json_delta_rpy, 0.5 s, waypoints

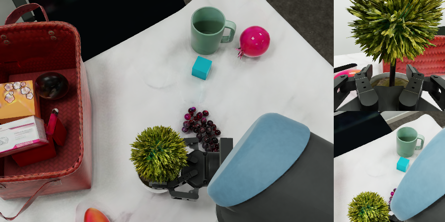R 387 -71 107, 63 78 0, 78 -63 0, 61. Camera 174 64 1003, 31 -24 -92, -61 -79 0

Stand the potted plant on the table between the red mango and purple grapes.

{"arm": {"position": {"x": -23.2, "y": -29.3, "z": 0.6}, "rotation": {"roll": -0.1, "pitch": 0.0, "yaw": 0.0}, "grip": 1.00}}
